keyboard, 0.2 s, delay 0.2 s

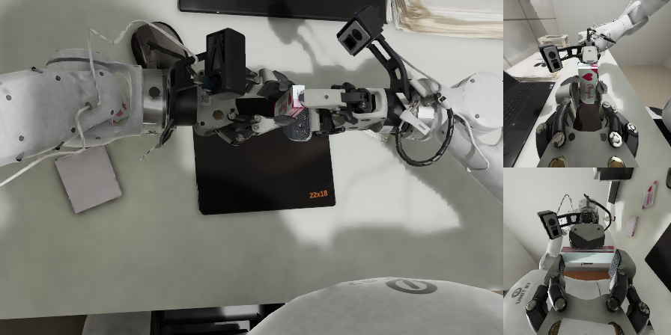R 194 664 194, -100 0 -4, 0 100 0, 86. L 185 663 197, 100 0 3, 3 0 -100, 26. Camera 873, 21 96 17, 98 -21 0

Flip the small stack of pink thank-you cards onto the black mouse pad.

R> z28 L> a1 f1 x26
